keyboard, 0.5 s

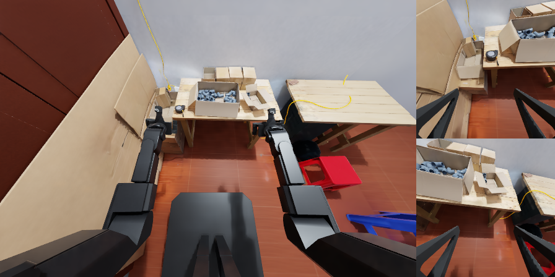R 304 512 386, 10 54 84, 98 -18 0, 99. L -234 507 394, -6 54 84, 99 12 0, 99. Base. Camera 670, 0 87 50, 100 0 0

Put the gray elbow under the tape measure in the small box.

L> x1 B 25 1 0.0
